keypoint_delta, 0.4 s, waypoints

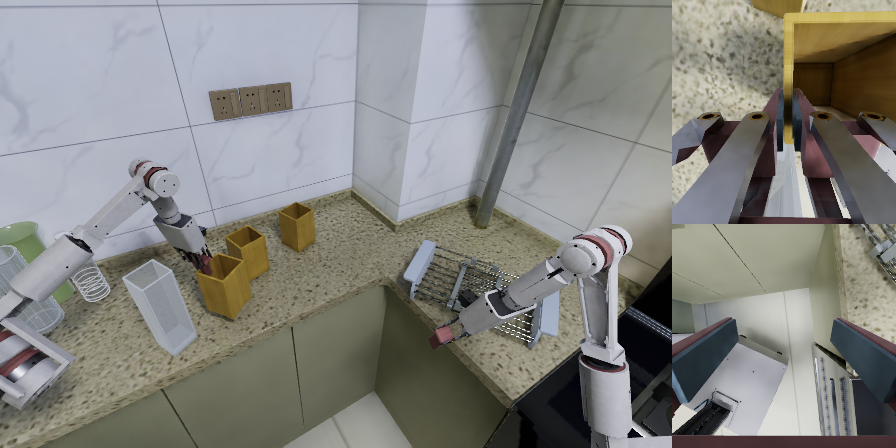R 227 557 389, -23 93 29, 91 11 39, 78. L -336 577 600, 7 98 18, 93 0 -38, 6. Base. Head 0 36. Camera 730, 0 58 81, 100 0 0

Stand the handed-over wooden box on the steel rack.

R500500500500500500500500500 L510497496494500502505500498 B500500500
